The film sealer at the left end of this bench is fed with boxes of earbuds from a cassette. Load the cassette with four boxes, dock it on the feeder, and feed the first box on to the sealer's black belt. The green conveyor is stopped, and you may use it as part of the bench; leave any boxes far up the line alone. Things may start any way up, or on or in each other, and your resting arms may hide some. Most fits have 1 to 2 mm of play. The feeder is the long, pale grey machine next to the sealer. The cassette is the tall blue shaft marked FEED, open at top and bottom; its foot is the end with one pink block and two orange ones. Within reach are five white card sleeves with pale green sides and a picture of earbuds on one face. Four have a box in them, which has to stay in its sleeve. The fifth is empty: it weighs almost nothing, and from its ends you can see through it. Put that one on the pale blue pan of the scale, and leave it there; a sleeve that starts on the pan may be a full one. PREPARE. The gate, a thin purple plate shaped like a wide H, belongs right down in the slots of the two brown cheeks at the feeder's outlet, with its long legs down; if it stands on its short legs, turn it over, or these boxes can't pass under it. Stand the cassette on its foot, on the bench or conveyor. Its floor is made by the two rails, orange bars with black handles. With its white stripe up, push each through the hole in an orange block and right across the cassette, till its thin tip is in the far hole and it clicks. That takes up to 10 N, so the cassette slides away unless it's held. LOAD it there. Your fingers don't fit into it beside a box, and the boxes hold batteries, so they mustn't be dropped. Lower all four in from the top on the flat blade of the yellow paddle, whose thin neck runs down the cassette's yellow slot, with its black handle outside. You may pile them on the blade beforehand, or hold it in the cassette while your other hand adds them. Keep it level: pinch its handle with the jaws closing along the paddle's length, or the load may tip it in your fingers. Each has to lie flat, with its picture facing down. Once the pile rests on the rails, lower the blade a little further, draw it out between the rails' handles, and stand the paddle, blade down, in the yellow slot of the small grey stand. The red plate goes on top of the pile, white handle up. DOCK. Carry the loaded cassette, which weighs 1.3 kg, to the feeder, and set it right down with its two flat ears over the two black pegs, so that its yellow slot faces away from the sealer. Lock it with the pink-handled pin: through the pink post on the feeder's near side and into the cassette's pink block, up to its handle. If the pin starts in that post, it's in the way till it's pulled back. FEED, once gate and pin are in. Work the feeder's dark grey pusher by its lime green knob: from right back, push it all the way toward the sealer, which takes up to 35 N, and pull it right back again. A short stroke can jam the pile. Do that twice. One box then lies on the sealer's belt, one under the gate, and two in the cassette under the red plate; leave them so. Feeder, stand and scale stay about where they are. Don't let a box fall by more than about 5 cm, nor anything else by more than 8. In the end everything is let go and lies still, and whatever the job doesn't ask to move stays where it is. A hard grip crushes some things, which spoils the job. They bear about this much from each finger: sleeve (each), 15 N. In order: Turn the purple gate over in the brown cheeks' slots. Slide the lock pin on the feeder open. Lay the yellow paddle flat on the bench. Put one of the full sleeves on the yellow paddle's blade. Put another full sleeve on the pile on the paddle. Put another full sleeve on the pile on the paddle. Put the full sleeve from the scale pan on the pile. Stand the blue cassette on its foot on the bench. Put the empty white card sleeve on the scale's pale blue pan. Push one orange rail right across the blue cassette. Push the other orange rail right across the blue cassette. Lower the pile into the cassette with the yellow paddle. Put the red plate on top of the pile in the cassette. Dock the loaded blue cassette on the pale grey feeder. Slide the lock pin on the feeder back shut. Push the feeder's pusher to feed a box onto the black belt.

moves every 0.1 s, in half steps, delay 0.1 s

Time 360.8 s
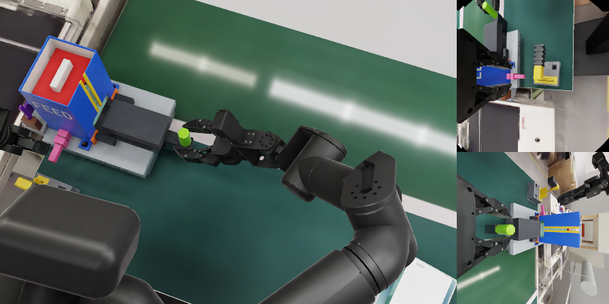C570 R471774360418550528532500595052e556684289 L396760348507598521405500532041e320681302

R500500500500500500460
R500500500500500500460
R500500500500500500460
R500500500500500500475
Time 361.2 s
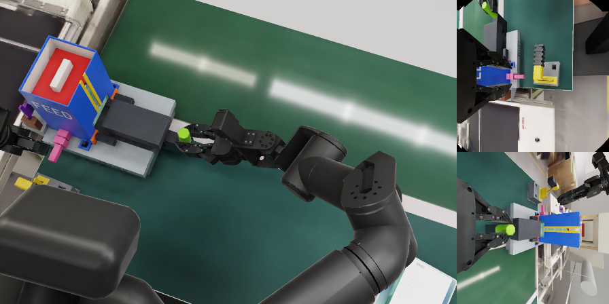C570 R471774360418550528532500595026e556684289 L395760348507598521405500533041e320681302

R500500500500500500475
R500500500500500500475
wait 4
R481500507
R465500516
R461500517
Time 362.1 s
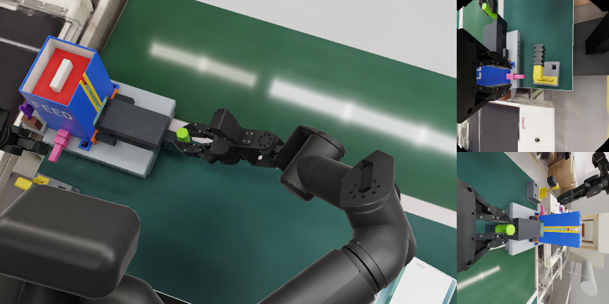C570 R470774360418550528532500595026e555684289 L395760348507598521405500533041e320681302

R468500513
R478500510
R480500510
R480500510
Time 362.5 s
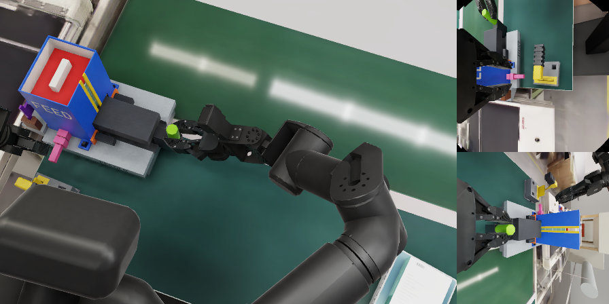C570 R464774363418550528532500595026e552685293 L395760348507598521405500533041e320681302

R480500510
R480500510
R480500510
R480500510
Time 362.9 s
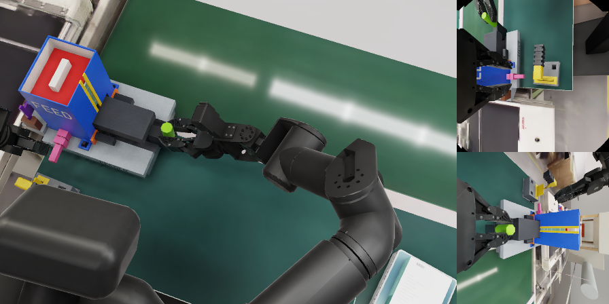C570 R461774364418550528532500595026e551685294 L395760348507598521405500533041e320681302

R480500510
R478500510
R476500511
R476500511
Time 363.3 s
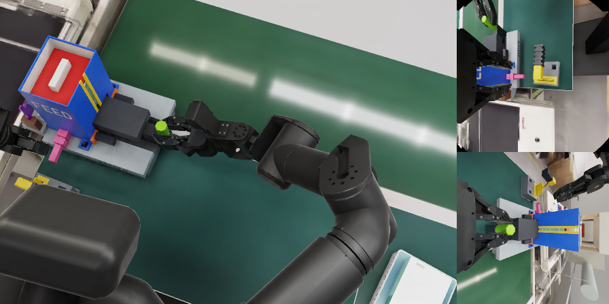C570 R457774365418550528532500595026e549685296 L395760348507598521405500533041e320681302

R476500511
R478500510
R476500511
R476500511
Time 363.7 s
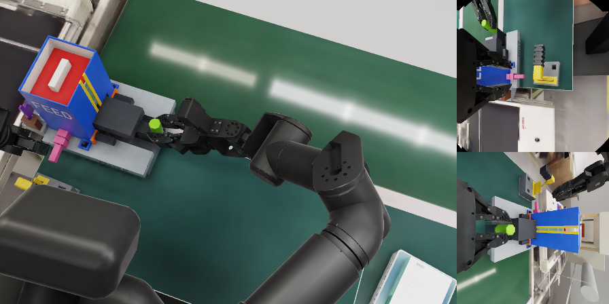C570 R454774366418550527532500595026e547686298 L395760348507598521405500533041e320681302

R476500511
R476500511
R476500511
R476500511
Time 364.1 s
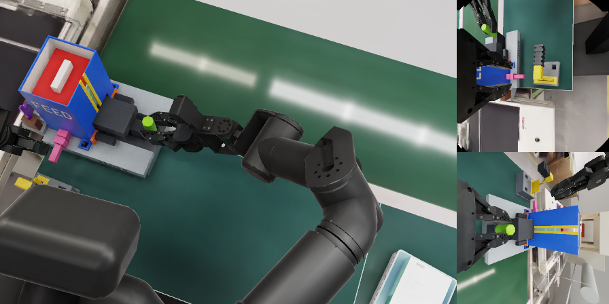C570 R450774367418550528532500595026e544686300 L395760348507598521405500533041e320681302

R478498510
R478498510
R476500511
R474500511
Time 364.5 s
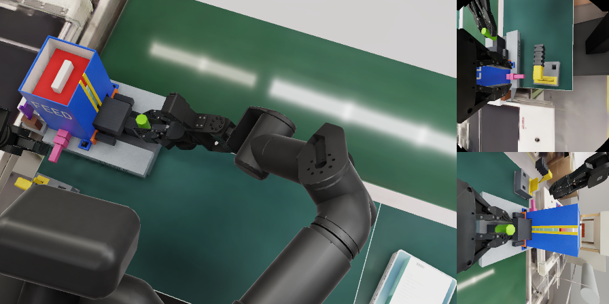C570 R446774369418550527532500595026e542687302 L395760348507598521405500533041e320681302

R476498511
R478498510
R476498511
R476498511
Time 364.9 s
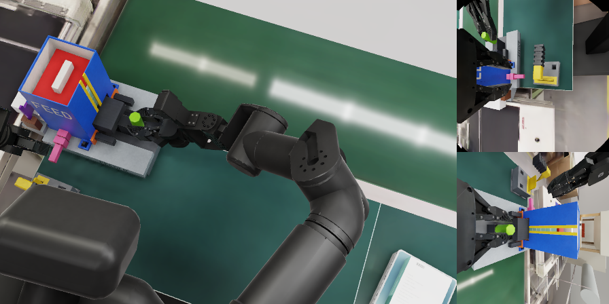C570 R442774370418550528532500595026e540687303 L395760348507598521405500533041e320681302

R476498511
R480498510
R482498509
R486498508e498514499
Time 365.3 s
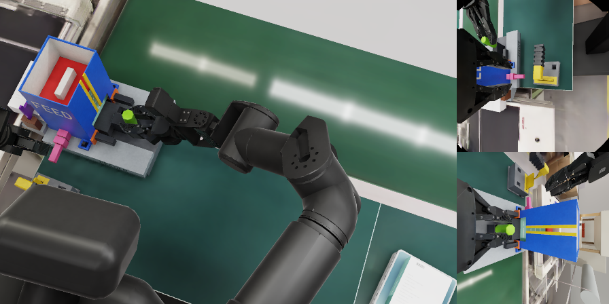C570 R438774371418550528532500595026e537688305 L395760348507598521405500533041e320681302

R485498506e498514499
R485498506
R485498506
R489498505
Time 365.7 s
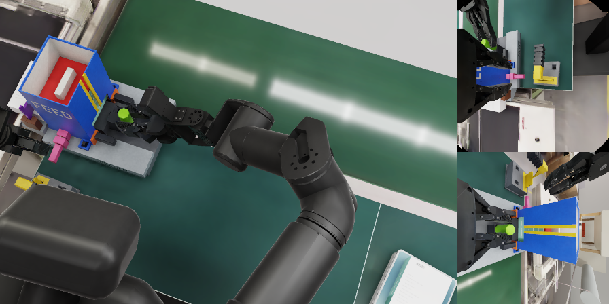C570 R436774372418550528532500595026e536690305 L395760348507598521405500533041e320681302

R493498504
R493498504
R493498504
R493498504
R493498504
R493498504
R493498504
R519498495
R544498488
R561498482
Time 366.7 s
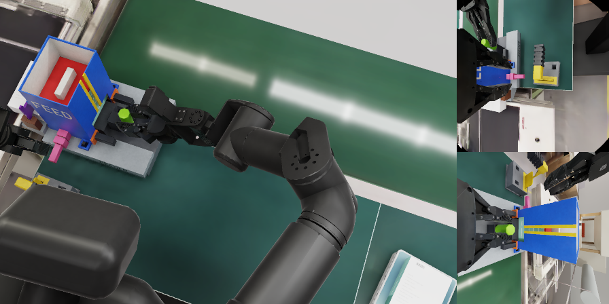C570 R437774372418550528532500595026e537690304 L395760348507598521405500533041e320681302

R561498482
R561498482
R561498482
R561498482
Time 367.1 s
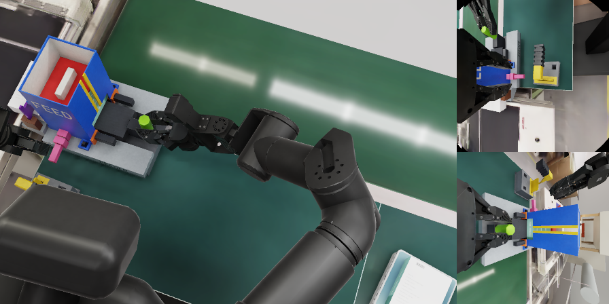C570 R449774367418550528532500595026e545688299 L395760348507598521405500533041e320681302

R561498482
R557498483
R550498485
R540498487
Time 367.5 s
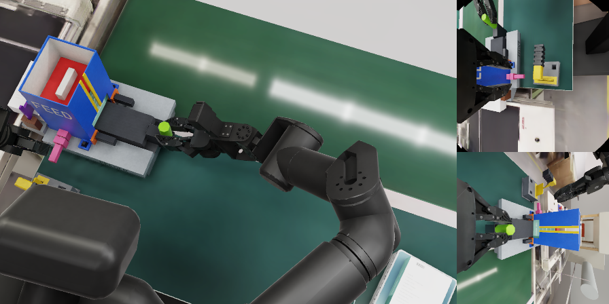C570 R461774364418550528532500595026e552686293 L395760348507598521405500533041e320681302

R533498491
R525498493
R521498494
R517498495
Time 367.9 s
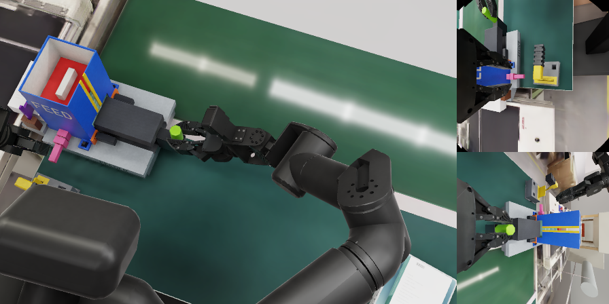C570 R467774362418550528532500595026e555686290 L395760348507598521405500533041e320681302

R515498496
R515498496
R515498496
R512500497
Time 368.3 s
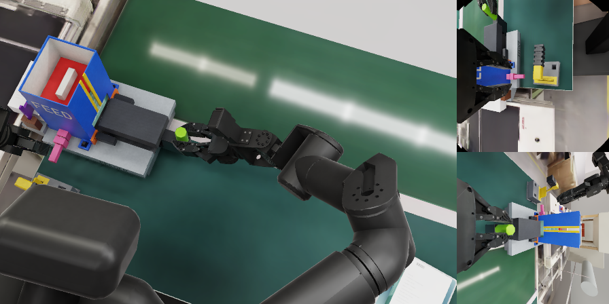C570 R470774361418550528532500595026e556685288 L395760348507598521405500533041e320681302

R508500498
R504500499
hold
hold
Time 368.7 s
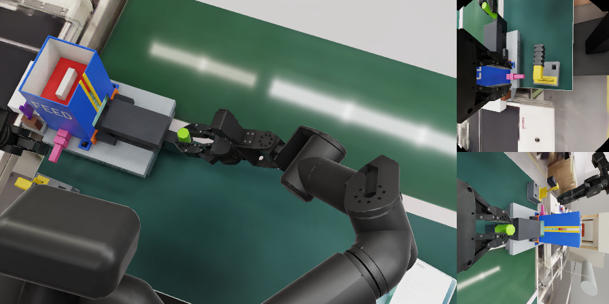C570 R471774360418550528532500595026e557685288 L395760348507598521405500533041e320681302

hold
R483500507
R462500512
R457500516
R464500512
R473500509
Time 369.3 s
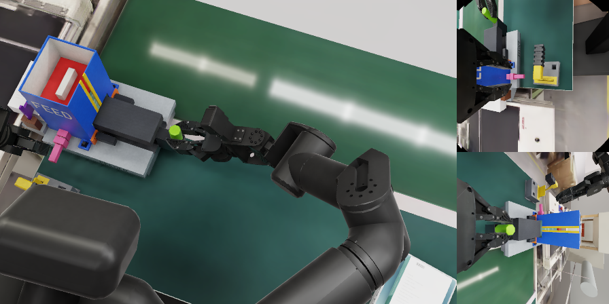C570 R465774362418549528532500595026e554686291 L395760348507598521405500533041e320681302

R477500508
R479500508
R479500508
R479500508
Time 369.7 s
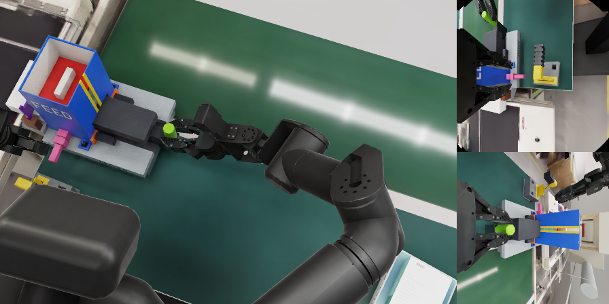C570 R462774363418550528532500595026e553686292 L395760348507598521405500533041e320681302

R479500508
R477500508
R477500508
R475500509
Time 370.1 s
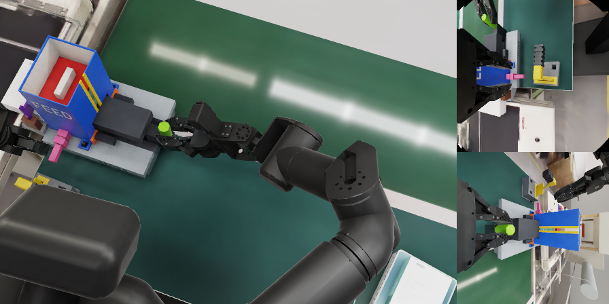C570 R459774364418550528532500595026e551686294 L395760348507598521405500533041e320681302

R472500510
R468500511
R468500511
R466500511
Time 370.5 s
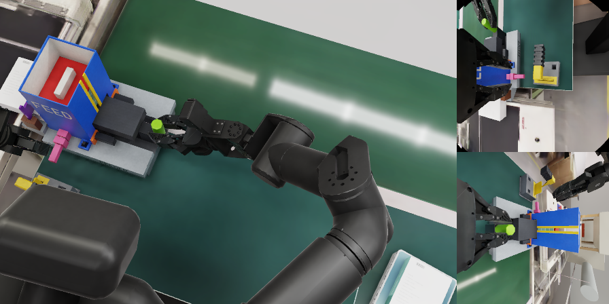C570 R455774366418550528532500595026e548687296 L395760348507598521405500533041e320681302

R466500511
R466500511
R468500511
R468500511
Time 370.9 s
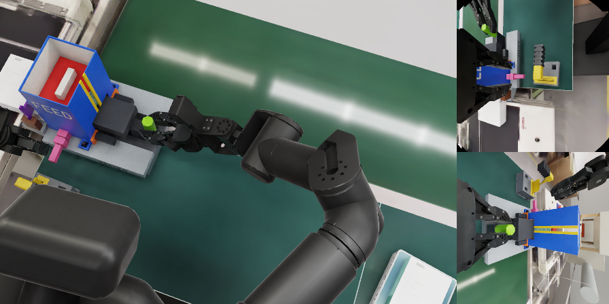C570 R449774368418550528532500595026e545688299 L395760348507598521405500533041e320681302

R468498511
R466498511
R466498511
R466498511
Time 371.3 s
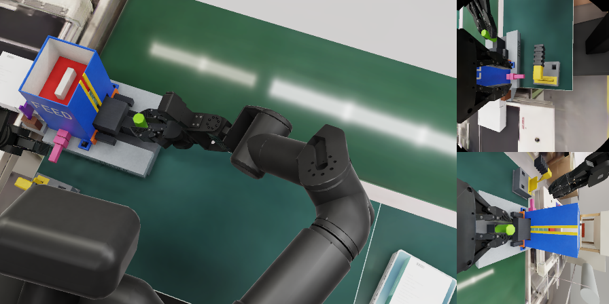C570 R445774369418550528532500595026e542688301 L395760348507598521405500533041e320681302

R468500511
R477500506
R481498505
R481498505
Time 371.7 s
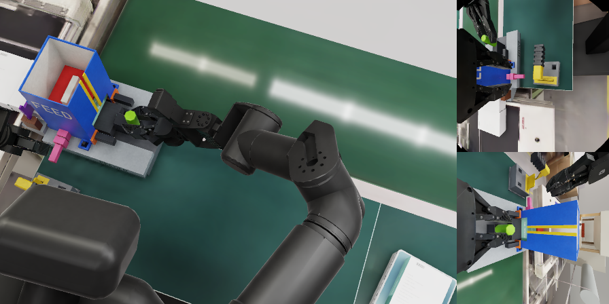C570 R439774371418550528532500595026e539689303 L395760348507598521405500533041e320681302

R479498506
R485498504
R485498504
R483498507
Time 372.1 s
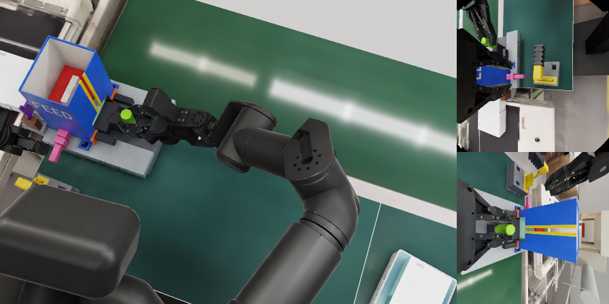C570 R437774372418550528532500595026e537690304 L395760348507598521405500533041e320681302

R481498507e492514502
R485498506e498514499
R491498505
R493498504
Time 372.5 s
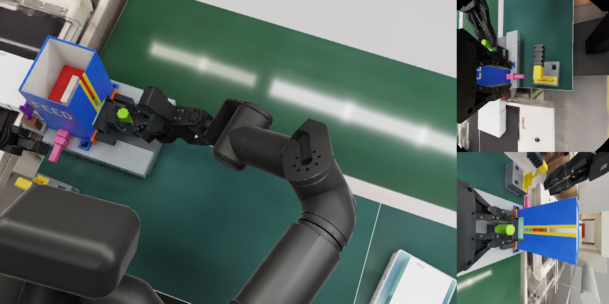C570 R435774372418550527532500595026e537691304 L395760348507598521405500533041e320681302

R493498504
R492498502
R493498504
R493498504
R493498504
R492498502
R517498495
R544498486
R561498482
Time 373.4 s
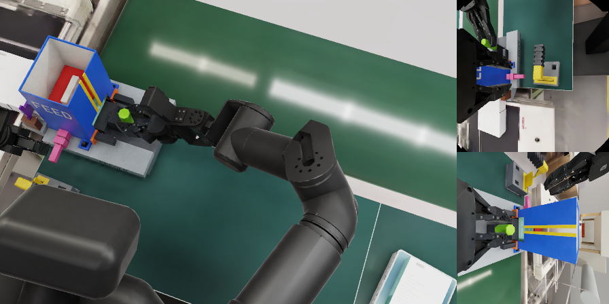C570 R437774372418550528532500595026e538691303 L395760348507598521405500533041e320681302

R561498482
R559498482
R559498482
R561498480
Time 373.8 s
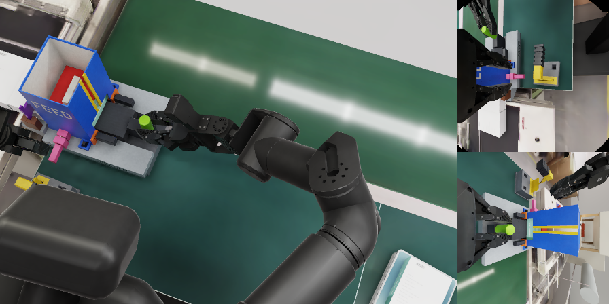C570 R449774367418550528532500595026e546689298 L395760348507598521405500533041e320681302

R561498480
R556498483
R546498486
R538500488
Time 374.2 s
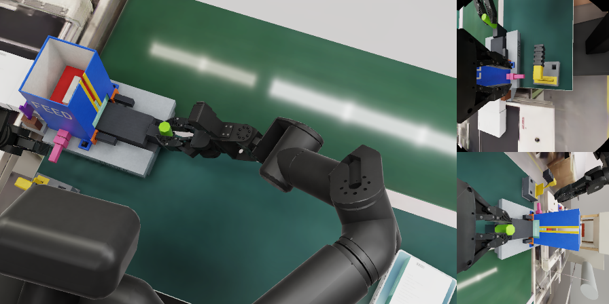C570 R461774364418550528532500595026e553688292 L395760348507598521405500533041e320681302

R530500490
R525498493
R521498494
R517500495
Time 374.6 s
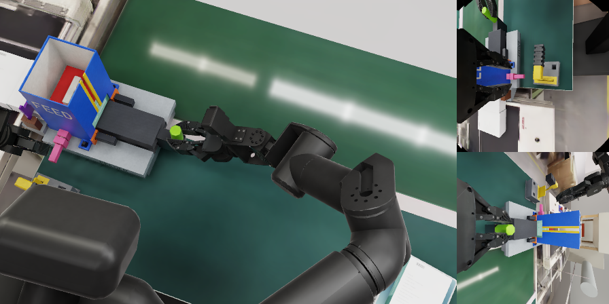C570 R466774362418549528532500595026e555687289 L395760348507598521405500533041e320681302

R515500496
R514498496
R514498496
R510500497
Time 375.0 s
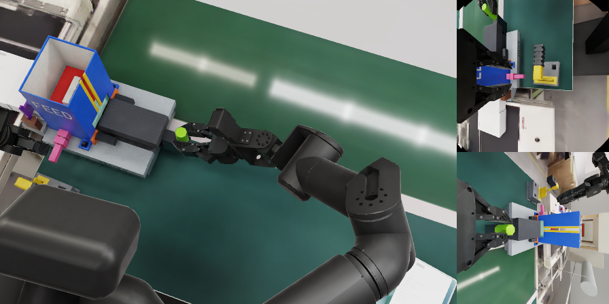C570 R470774361418550528532500595026e557687287 L395760348507598521405500533041e320681302

R508500498
R504500499
hold
hold
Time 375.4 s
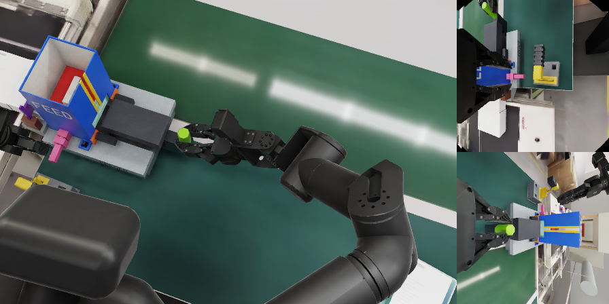C570 R471774360418549528532500595026e557687286 L395760348507598521405500533041e320681302

hold
R500500500500500500526
R500498500500500500526
R525484491500500500524
R549470481500500500511
R544476486
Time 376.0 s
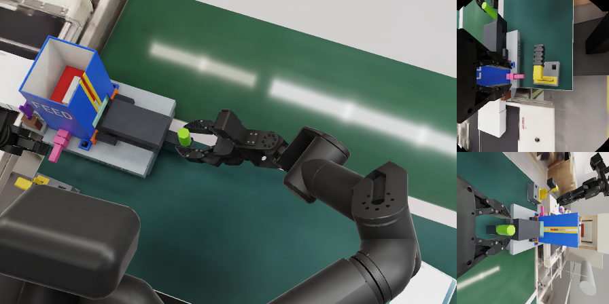C570 R474772359418549528532500595050e559685284 L395760348507598521405500533041e320681302

R540474487
R539474483
R544474488
R523484492
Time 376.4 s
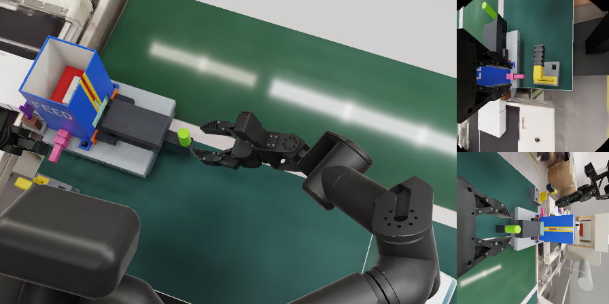C570 R483767356418549528532500595051e564682278 L395760348507598521405500533041e320681302

R519488493
R518488491
R521488492
R515490494
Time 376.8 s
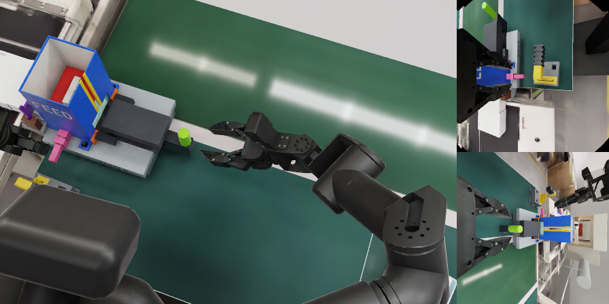C570 R487765355418549528532500595051e565680274 L395760348507598521405500533041e320681302

R513492494
R513494494
R511494495
R511492495
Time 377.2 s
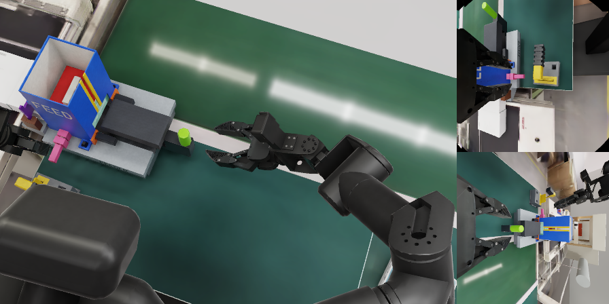C570 R490763354418549528532500595051e567679272 L395760348507598521405500533041e320681302

R509494495
R505498497
hold
hold
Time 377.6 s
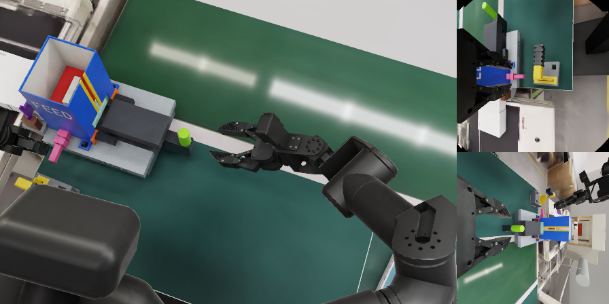C570 R492762353418549528532500595051e567678271 L395760348507598521405500533041e320681302

hold
hold
hold
hold
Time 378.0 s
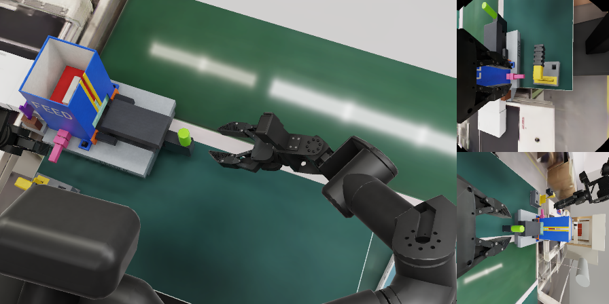C570 R491762353418549528532500595051e567678271 L395760348507598521405500533041e320681302

hold
hold
hold
hold
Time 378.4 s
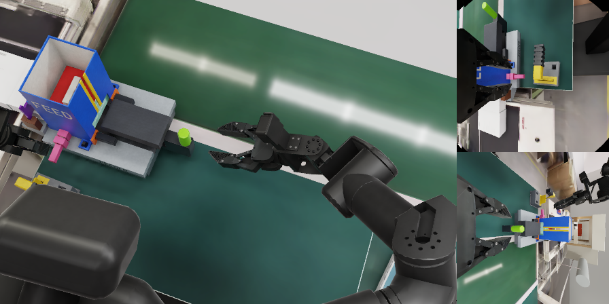C570 R491762353418549528532500595051e567678271 L395760348507598521405500533041e320681302

hold
hold
hold
hold
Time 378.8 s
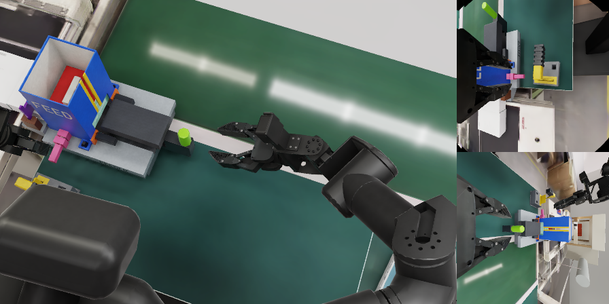C570 R491762353418549528532500595051e567678271 L395760348507598521405500533041e320681302

done
